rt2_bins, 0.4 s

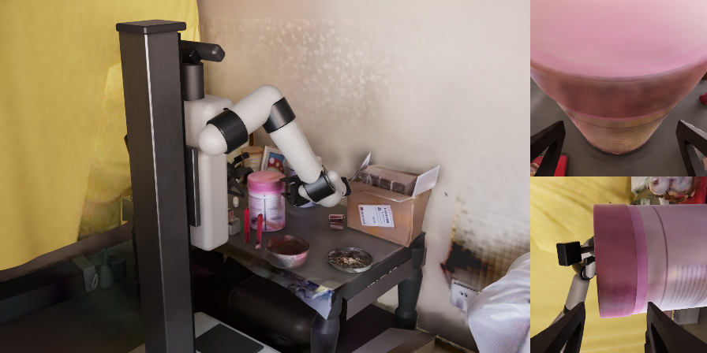R 441 52 173, 9 99 -13, -1 -13 -99, 49. L 440 207 119, 10 -86 -50, -99 -12 0, 90. Camera -1063 -1122 905, 72 60 -34, 64 -77 0

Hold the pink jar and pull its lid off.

0 128 129 128 128 128 128 118 128 128 128 128 128 128 0
